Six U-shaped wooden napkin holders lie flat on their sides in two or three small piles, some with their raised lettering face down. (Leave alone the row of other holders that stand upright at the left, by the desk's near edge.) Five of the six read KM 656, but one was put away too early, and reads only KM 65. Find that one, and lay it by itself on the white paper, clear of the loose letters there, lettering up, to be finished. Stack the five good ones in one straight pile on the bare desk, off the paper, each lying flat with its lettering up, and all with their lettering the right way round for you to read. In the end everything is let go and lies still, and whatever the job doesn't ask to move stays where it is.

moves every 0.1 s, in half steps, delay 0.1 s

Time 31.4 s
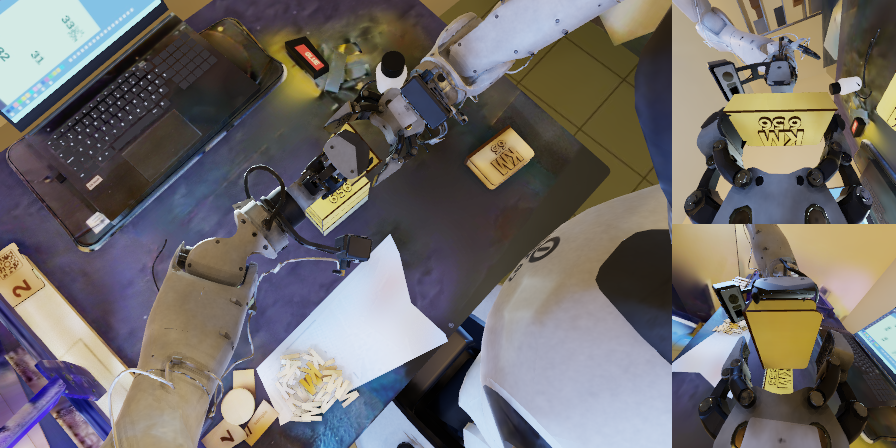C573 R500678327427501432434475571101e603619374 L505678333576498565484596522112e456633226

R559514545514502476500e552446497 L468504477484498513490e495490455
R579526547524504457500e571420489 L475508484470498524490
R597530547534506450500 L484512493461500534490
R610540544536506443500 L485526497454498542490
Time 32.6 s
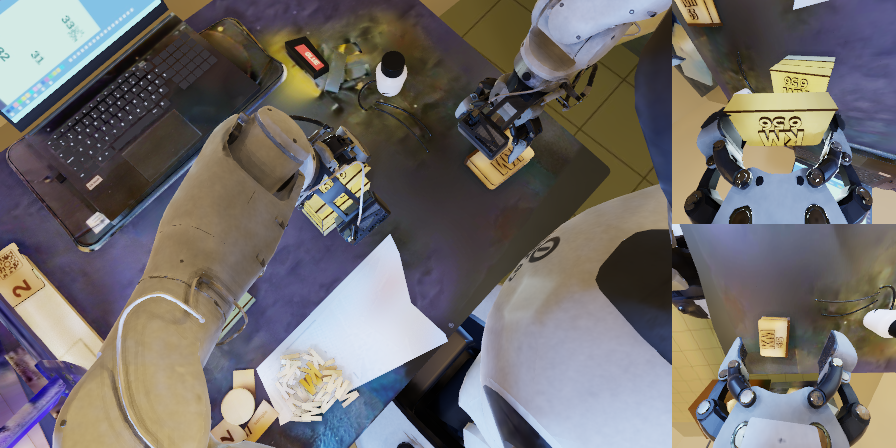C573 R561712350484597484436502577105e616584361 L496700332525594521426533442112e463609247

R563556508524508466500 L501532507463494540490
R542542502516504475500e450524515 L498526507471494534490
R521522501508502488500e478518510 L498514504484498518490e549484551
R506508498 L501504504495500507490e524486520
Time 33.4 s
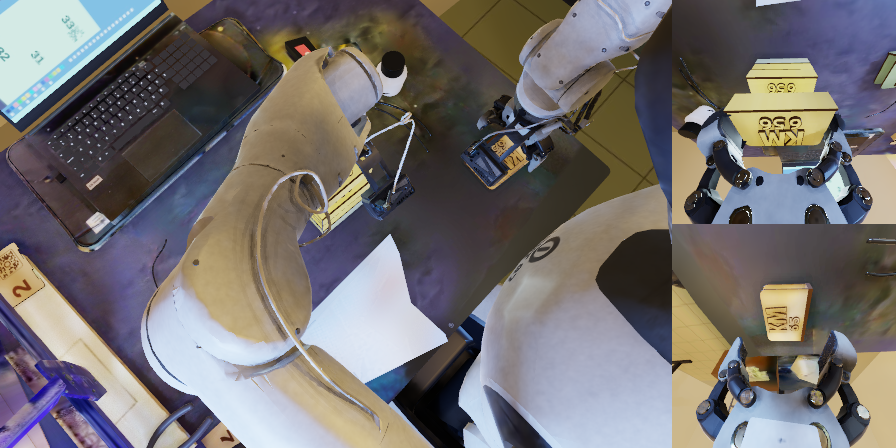C573 R571721351501600498439503579105e604586363 L496706333502600500424502435112e476605266

R503526503 L500520500
R504552505502502499500 L500540500
R504560499 L503544497
R502558496 L502538499e514504514
R500546497 L500526500e517492515
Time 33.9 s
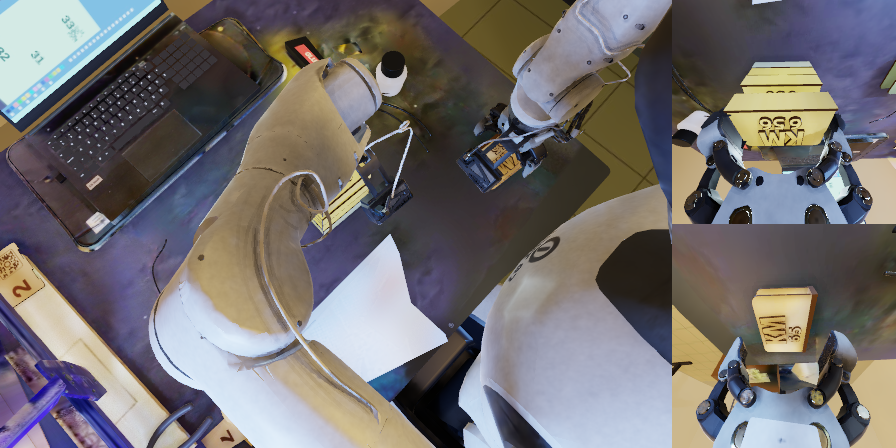C573 R571730352502600499440502580105e600593366 L496712333503600500424502435112e476608267

R500534497 L494516499
R499520498498500501460e500522510 L497508503501502502514
R500512500498500501460e505516506 L500506500502502499508
R500506500500500500460 L502504499500500500507e511488507
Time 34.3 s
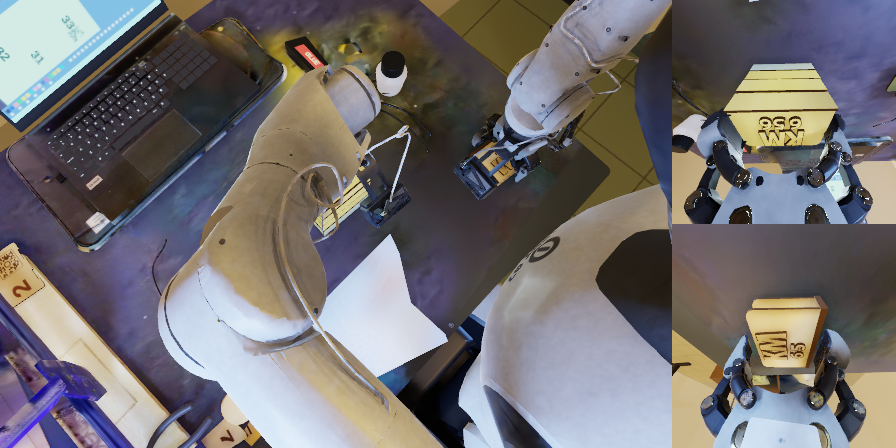C573 R571736352502600498440503580079e597599368 L496715333502600501424502435117e479607269

R500502500500500500460 Le511488507
R500502500500500500460 L496484501
R500502500500500500460 L497470500
R500488500 L500452500
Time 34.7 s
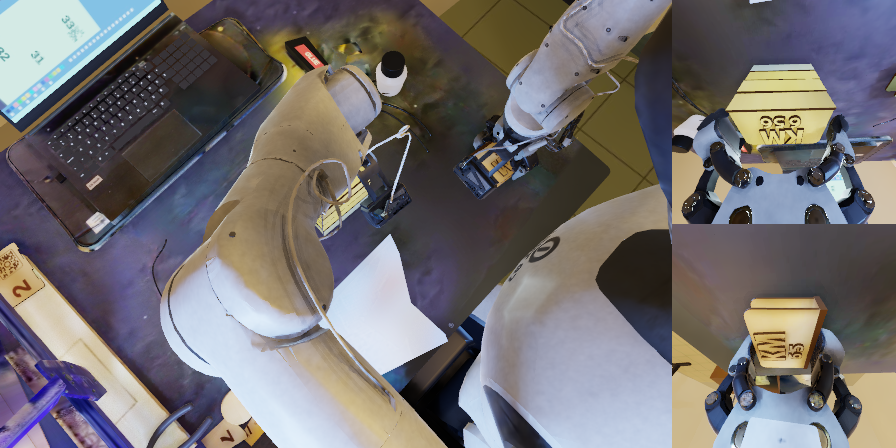C573 R571736352502600498440503580079e598598368 L496713333502600500424501435118e480604269

R500472500 L501442502e515446493
R498448501 L500462503e520454499
R497430503 L496486501
R495454504 L499502496
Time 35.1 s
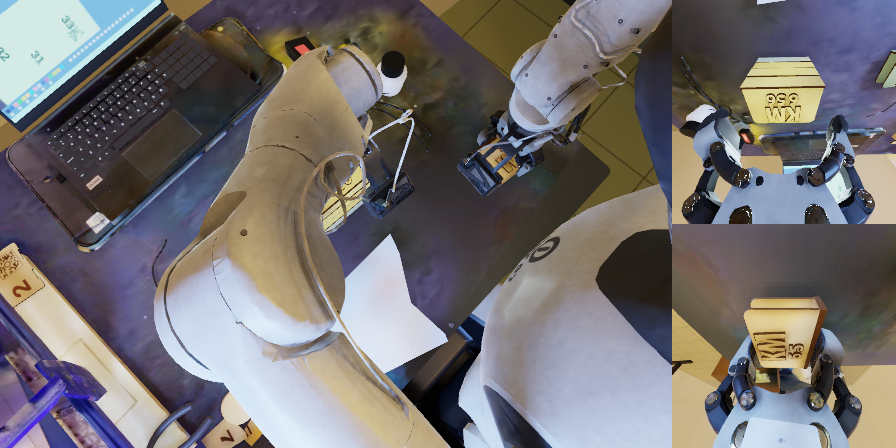C573 R572729351503600498440504580079e600594367 L496705333502600500424502435118e481598268

R494484505e519492498
Re513504503
R496498498
hold
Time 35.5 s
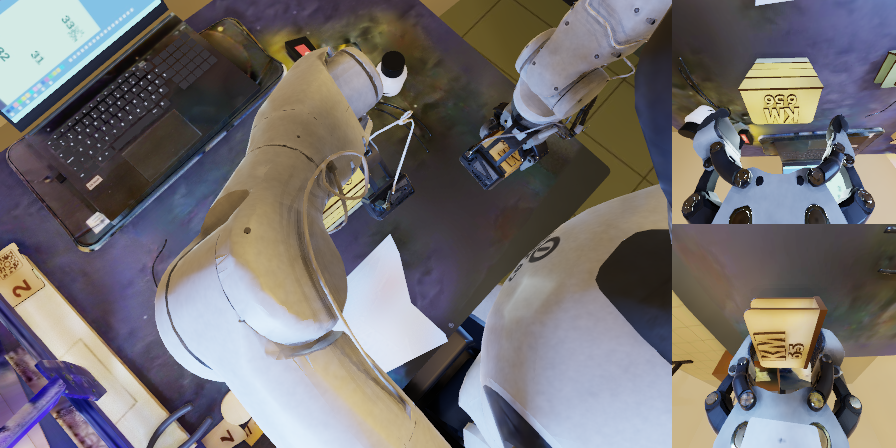C573 R572725352502600498440503580079e604590365 L496705333502600500424502435118e482597268

hold
hold
R482494481500486500490 L487488487500486500486
R466488461500474500490 L474476474500472500486
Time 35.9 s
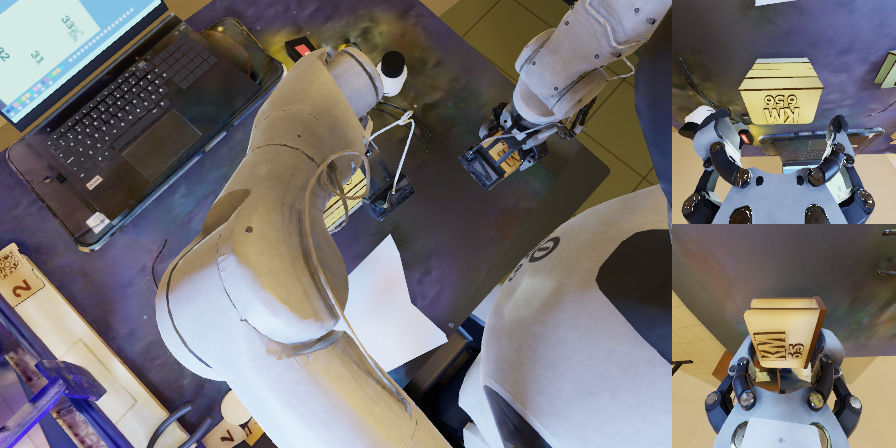C573 R570725351502600499438502578079e601590365 L495705332502600500426501432115e480596266

R442486428500454500490 L451470455502454499490
R427488410500440500490 L435472439502440499500e458468436
R416490396497432500490e405512474 L425484427500434500500e460470432
R413492393499430498490e404518467 L417492423500432503500
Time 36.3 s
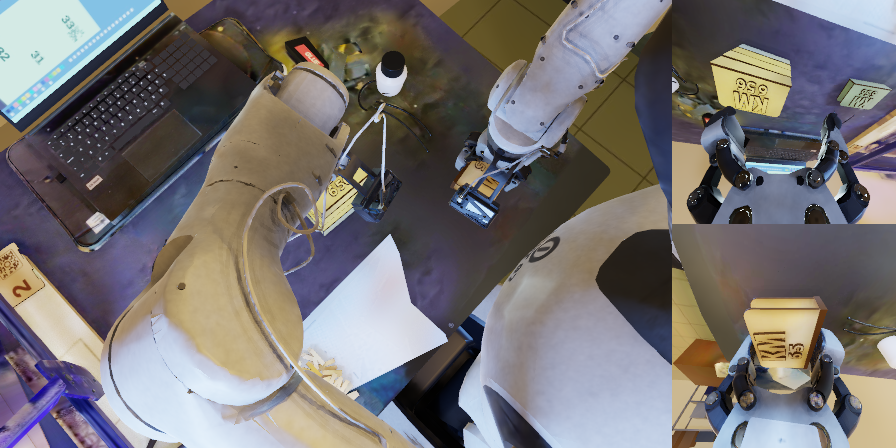C573 R559722337503600499416503554079e589590361 L485700323502600502454503411105e473593257

R408496392501432502490 L419508419499432498500
R408498389500430503490 L420516420497432500500
R411502390498430501490 L422526422498430501500e489482458
R409504391500432500490 L423532423498432501500e490486462
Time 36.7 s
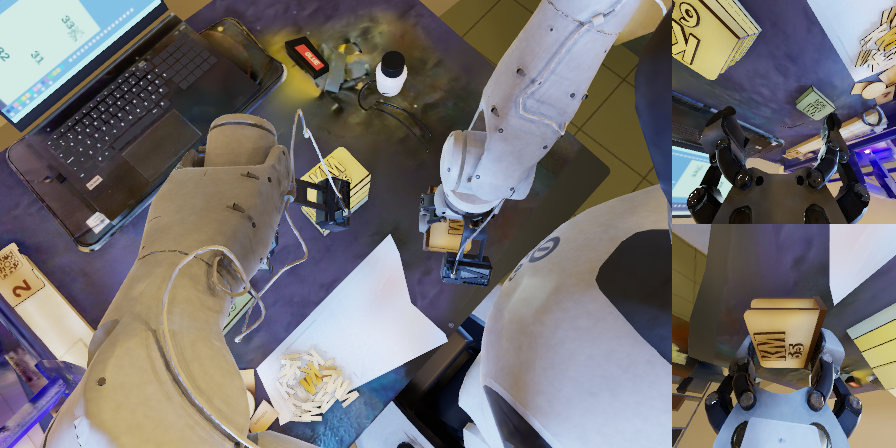C573 R539721313503600501400503500079e568594350 L468703305502600502511502401105e466591243

R408508392500432500490 L420542423498432501500
R406510390498432501490e429552441 L427550428500430500500
R416514399498440501490e441562452 L439556434498436501500
R425518404496446501490 L446558443498444501500
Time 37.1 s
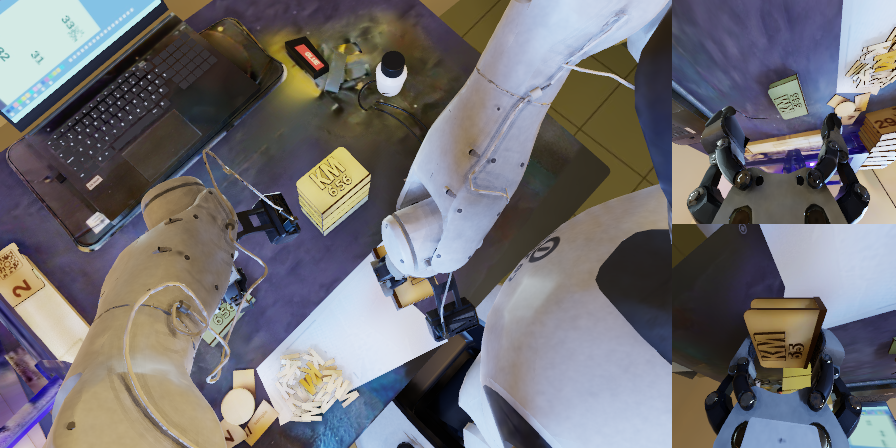C573 R523722295503600503410504457079e554600338 L455711293500600503552502415105e464591237

R445518429498460501490 L465550459499458498500
R460516447498472501490 L475540472499468498500e481536482
R482510471500486500490 L487522487500484500500e489524486
R494504489 L497508497
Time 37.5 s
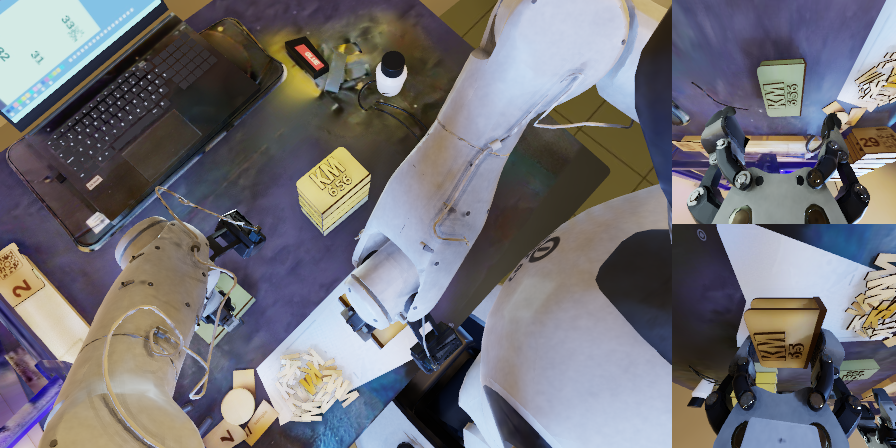C573 R513725283502600502424503435079e547608331 L447720285499600502573502432105e460597234

hold
hold
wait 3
R502520499 L502524499
R503540497 L503548500
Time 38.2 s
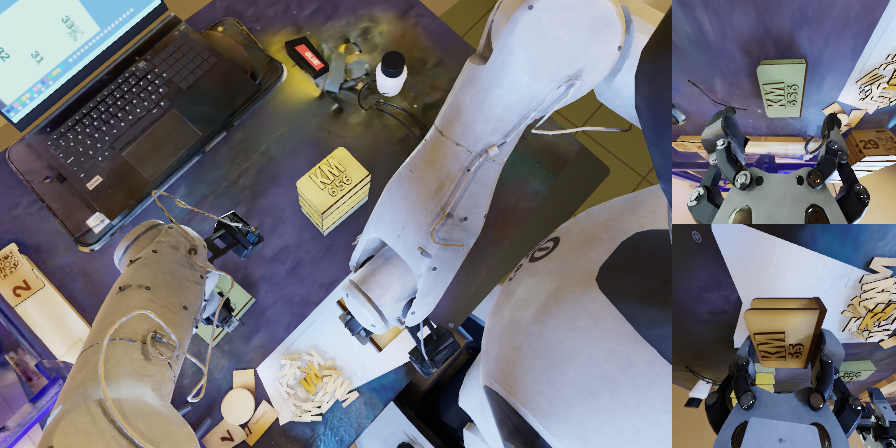C573 R513726282501600502424503435079e546610330 L447721285499600503574502433105e460599234

R503544497 L505558496
R502536499 L503556497
R500526500 L502546499
R502518499 L501536502e494534505
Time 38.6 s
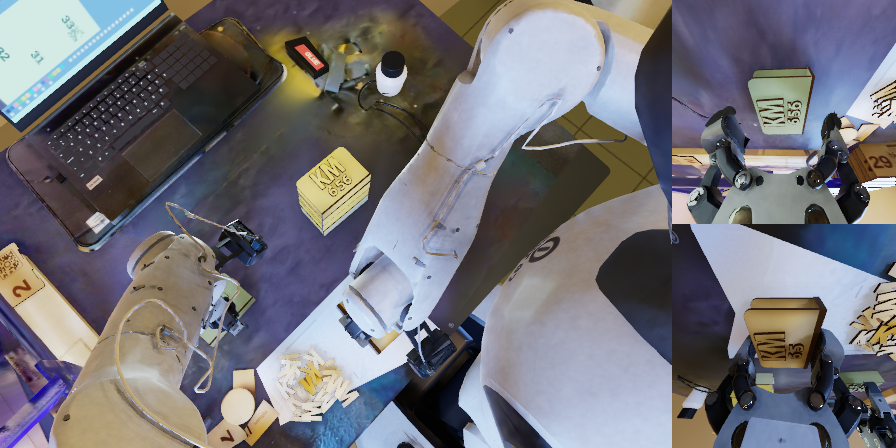C573 R513734282502600503425503434079e545615328 L448733285499600502574502433105e459606237

R500510497499500498527 L501522502500500500460e494524499
R499506498500500500527 L502512499499498498460
R498502501500500500523 L497504500500498500460
R500502500498500501506 L498502501500500500460
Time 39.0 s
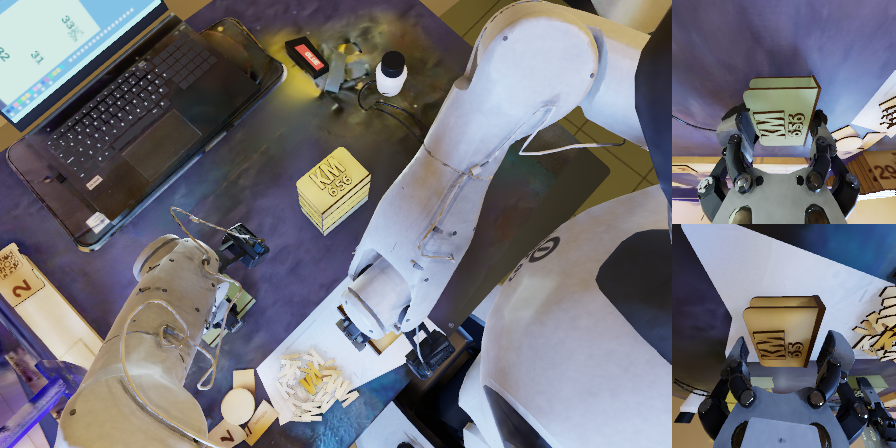C573 R513736281502600502425503434102e545616328 L448735285500600502574502433076e458609238

R501486502 L500502500498500501460
R501470502 L500502500500500500460
R497450503 L500486500
R497440503 L500472500
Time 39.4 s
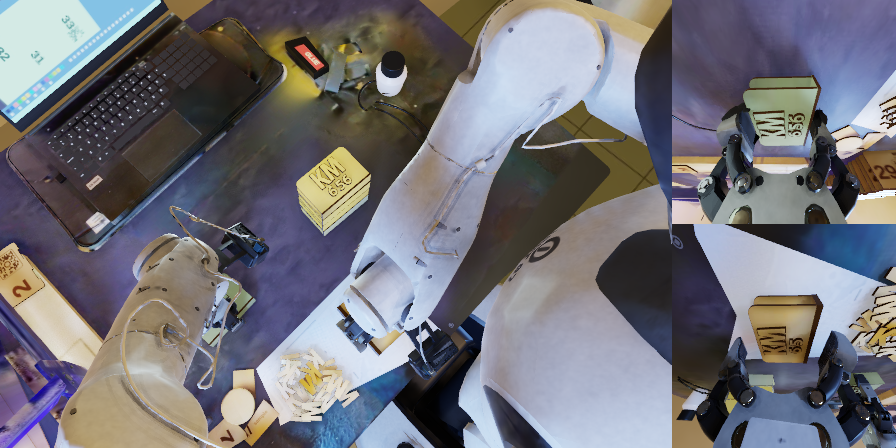C573 R514732281502600502425503434105e545614329 L448735285500600502574502433075e458608237

R494462502 L497446500
R494486502 L499430498
L498454501
L498484501e497498487
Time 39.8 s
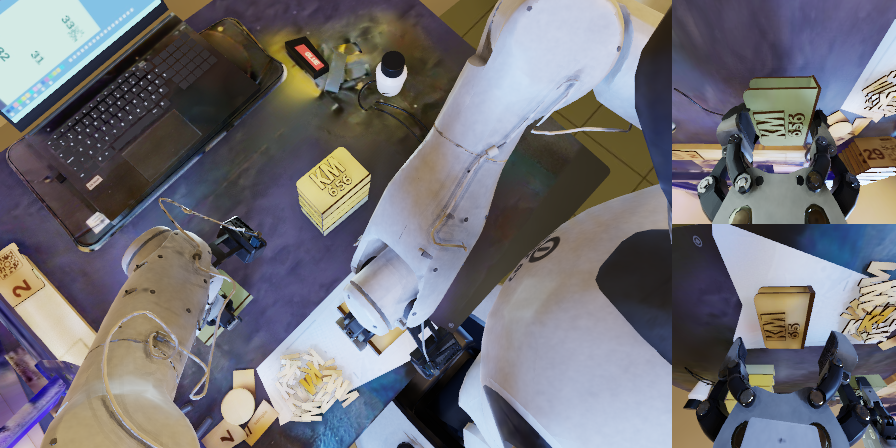C573 R513726281502600502425502434105e547609330 L448724286500600503574502433075e458603234

Le495508491
hold
hold
hold
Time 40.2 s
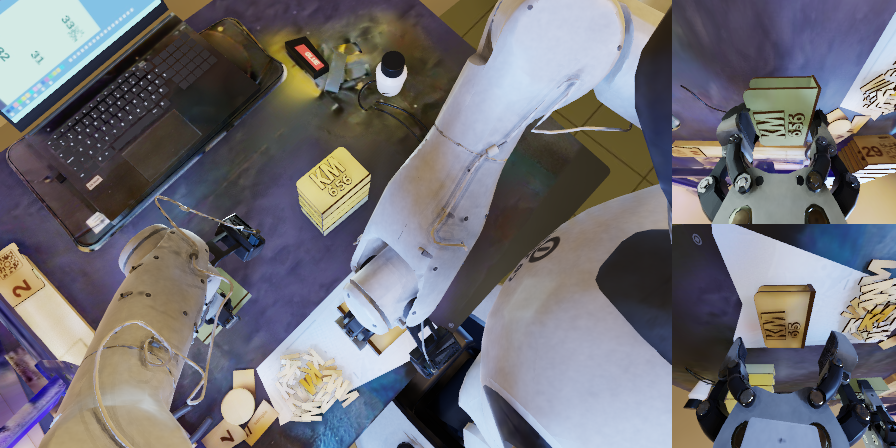C573 R513726281501600502424502434105e547608331 L448724285500600503575502434075e458602232

hold
R504480515498506501500
R508460529495512504500
R515436560493520508500 L508482509
R523424579492526509500 L517464517498502501490
R526422600490530510500 L533440538501504502490
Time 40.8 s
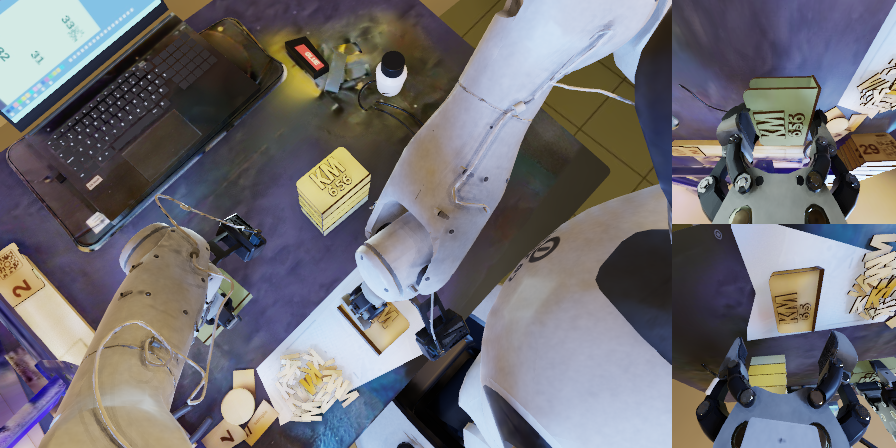C573 R516717289498600498418497443105e555601339 L449722285500600501575501433075e459601233

R530426607488532510500 L545426549503506500490
R533436614488534510500 L557422564503508500490
R533442617488534510500e636460563 L563426572501508502490e517476525
R537448619485532507500e638472550 L571436579500508500490e518488535
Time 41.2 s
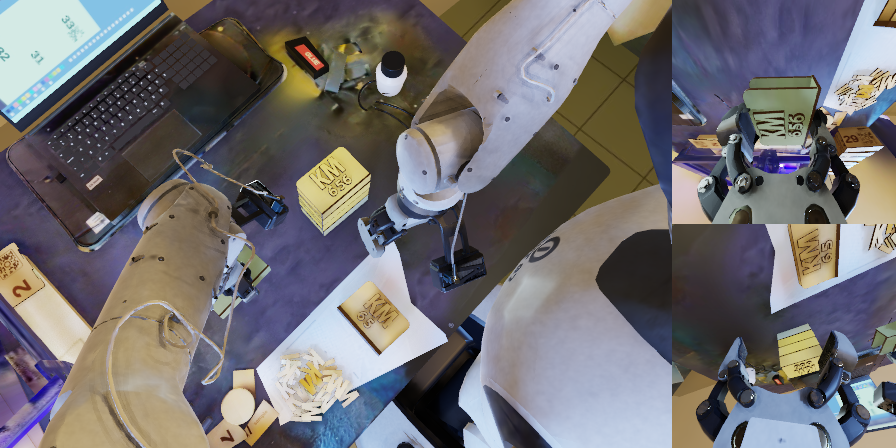C573 R523701313489599489407486466105e582591358 L460707297499600501572502430075e463593237

R535452623485532507500 L578444584502506499490
R535458626485534507500 L579454585503508500490
R535462623483534508500 L578460586503508500490
R533466627482534507500e610510506 L579470585501506502490e527514563
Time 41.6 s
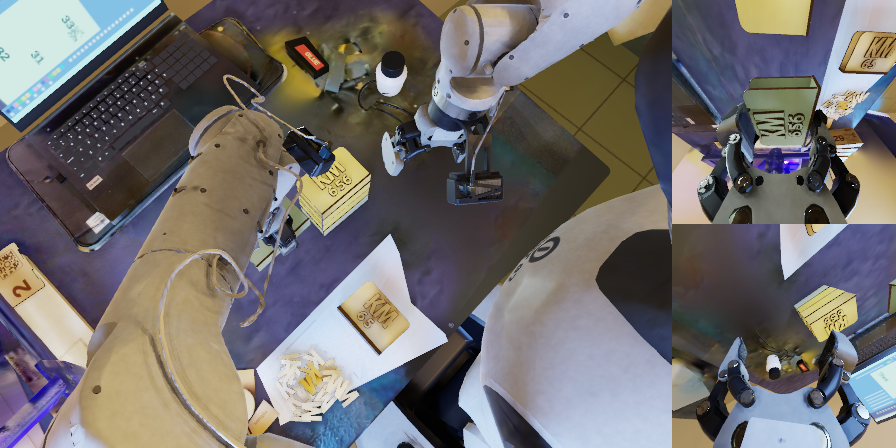C573 R529693335482597482403480486105e606590365 L474698311500600501569501428075e467591246

R535470629482532507500e587504496 L580478587501506502490e529526564
R530476623485530504500 L580494577502506496490
R528484611485528504500 L568502568
R518492583490520503500 L547508549500502500490
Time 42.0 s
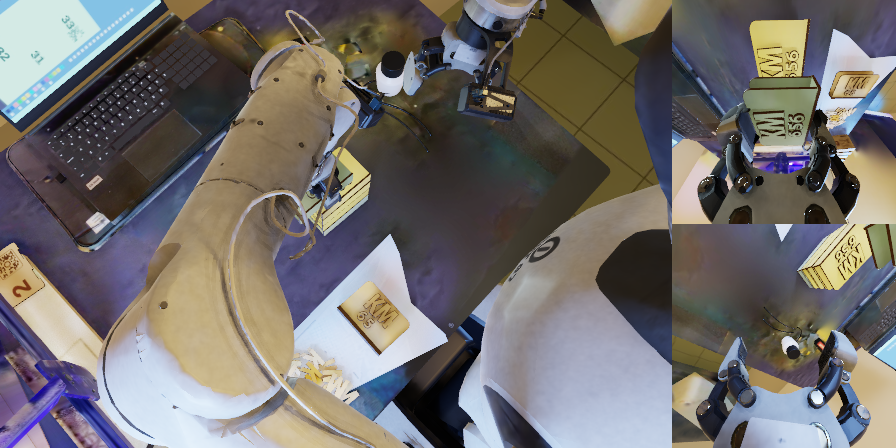C573 R535687359474593474403476509105e623592366 L489695327500600502566502425075e474595259

R513498561493514501500e494480492 L535508536
R505500529496508501500e484472490 L518506519e504518515
R507500518 L506502508e497514503
hold
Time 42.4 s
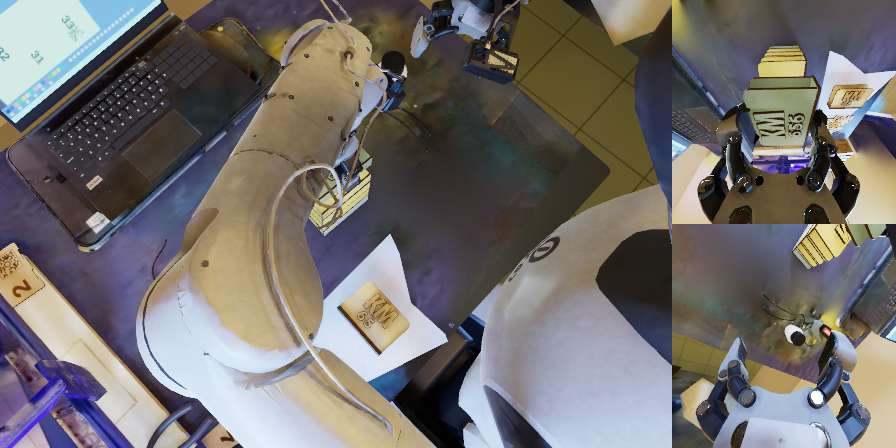C573 R538686369470591472405475519105e625592365 L495696333499600502565502424075e478598265

hold
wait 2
L500518500
L502540499
L505544496
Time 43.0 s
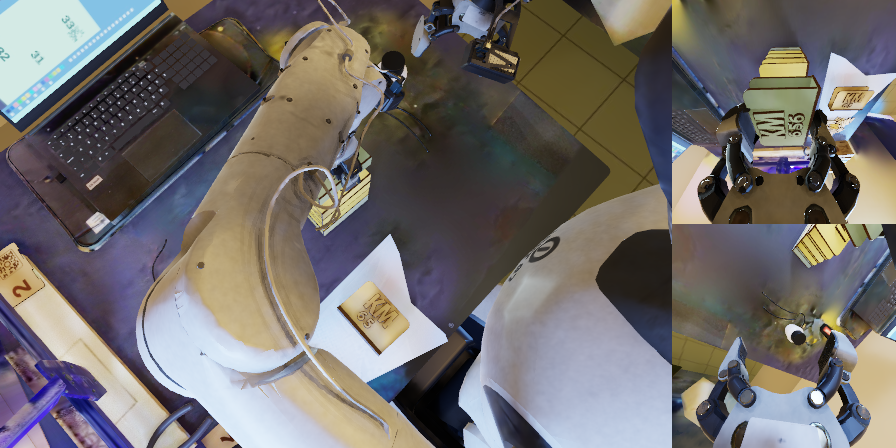C573 R538686369470591472405475519105e625591365 L495698333499600502565502424075e477599265

L505538496
L503526500
L502520499
L501512502500502500530e494514499
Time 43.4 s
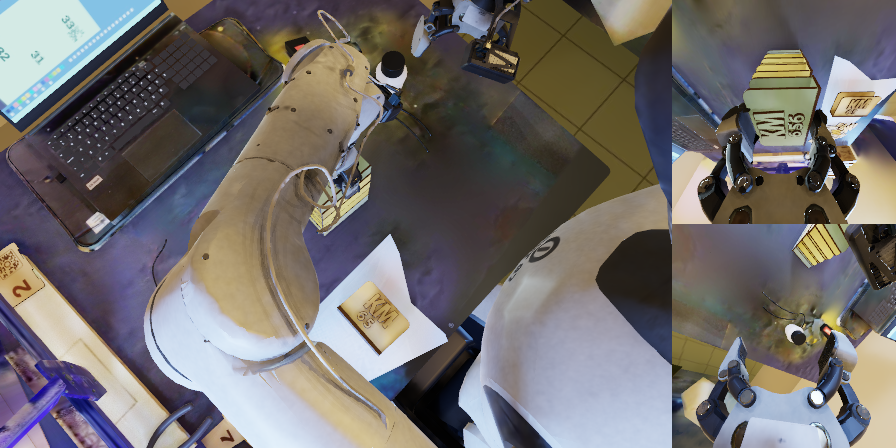C573 R538686369471591472405475519105e625591365 L495705333500600502565502424075e477603266

L500506500500502500530e494512499
L503502500502500499525
L502500499500500500508
L504474499
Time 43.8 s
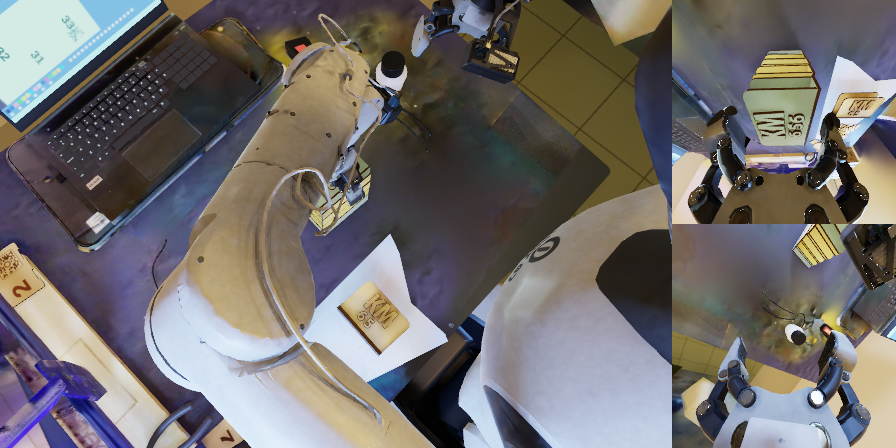C573 R538686369470591472405475519105e625591365 L495706333499600502565502424103e476604266

L503448500
L482420484
L463406460
L439420434e447462409
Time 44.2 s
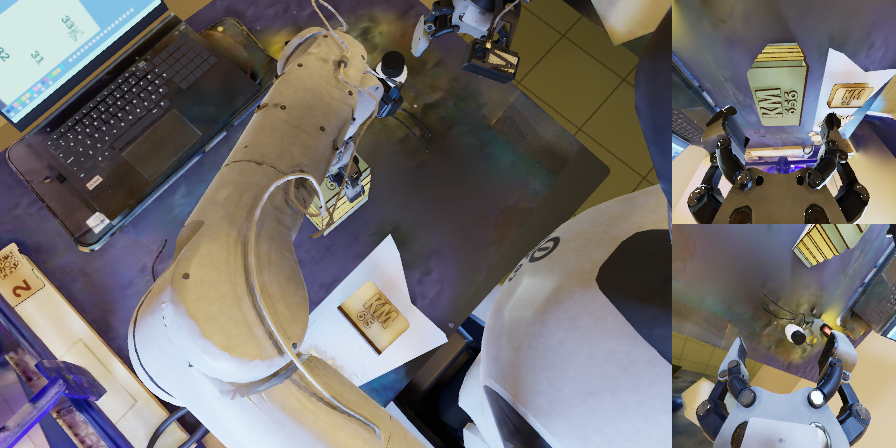C573 R538686369470591472405475519105e625591365 L491692329500600501565501424104e473598258

L427440415e439480393
L428466411
L435478419
L450494438
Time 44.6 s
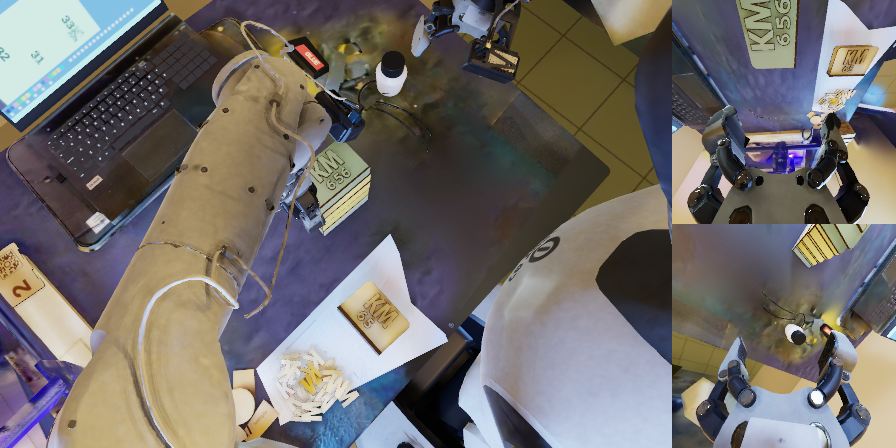C573 R538686369470591472405475519105e625591365 L478684314499600502565502424104e465594242

L464500455
L486502476
L497500493
hold
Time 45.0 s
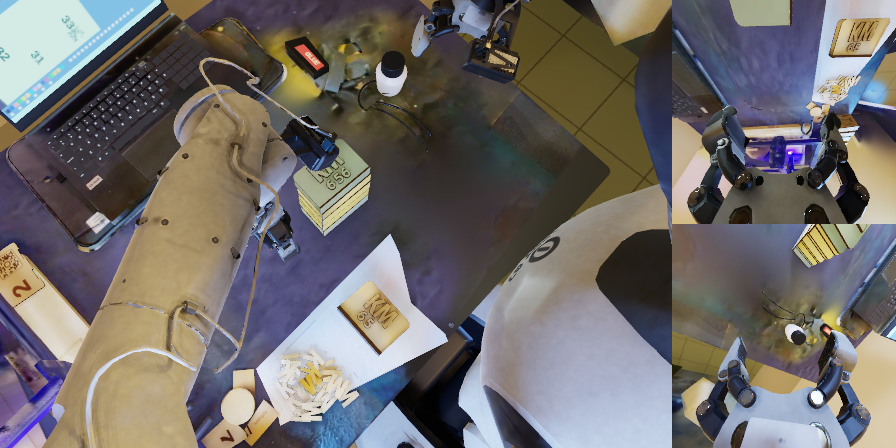C573 R538686369470591472405475519105e625591365 L472683306499600502565502424104e461593233

hold
hold
hold
hold
